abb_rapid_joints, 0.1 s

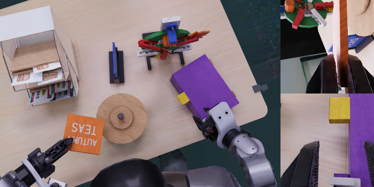R joints 47 -30 -42 -58 50 50 24, 146 -213 119, 73 26 -63, 25 -96 -11, 32. L joints 20 77 21 -19 23 -59 -10, 185 116 187, 35 -87 -34, -14 32 -94, 5. Camera 93 -26 968, 19 -7 -98, -34 -94 0
T_ROB_R: MoveAbsJ [47.4,-29.7,-42.5,-57.9,50.3,49.6,24.5], vmax, fine, tool0;
T_ROB_R: g_MoveTo 32.0;
T_ROB_L: MoveAbsJ [20.2,76.6,20.7,-18.8,22.7,-58.9,-9.5], vmax, fine, tool0;
T_ROB_L: g_MoveTo 5.0;

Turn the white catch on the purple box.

T_ROB_R: MoveAbsJ [56.1,-25.4,-37.7,-54.0,37.9,32.6,33.8], vmax, fine, tool0;
T_ROB_R: g_MoveTo 40.0;
T_ROB_L: g_MoveTo 0.0;
